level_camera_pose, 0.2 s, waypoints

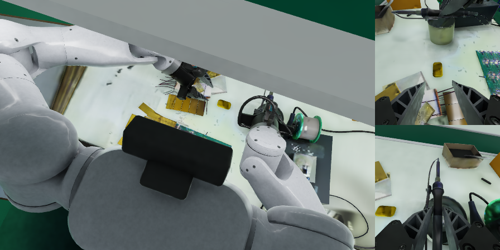R 229 741 242, 31 71 63, 94 -12 -32, 17. L 60 777 316, 66 71 -24, -34 0 -94, 44. Camera 834, 0 96 26, 100 0 0
R557685310531571563594488468017 L515694329566571476466500406044

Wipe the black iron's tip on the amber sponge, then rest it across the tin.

R558685311534570562593486465000 L514693329566571476466500406044
